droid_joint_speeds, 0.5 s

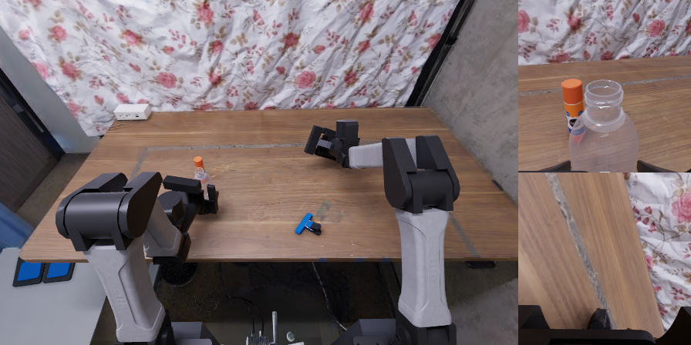R joints 4 133 89 16 -1 -69, 625 -245 47, 87 8 -49, 48 -33 81, 45. L joints 0 113 24 81 13 2, 419 216 38, 97 -21 -14, -22 -98 0, 74. Camera -66 37 637, 69 1 -73, -1 -100 -2

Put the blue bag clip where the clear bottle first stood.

[0.02, -0.58, -0.43, -0.30, -0.05, 0.12, 0.39, 0.09, -1.09, -0.19, -1.13, 0.06, 0.07, 0.00]
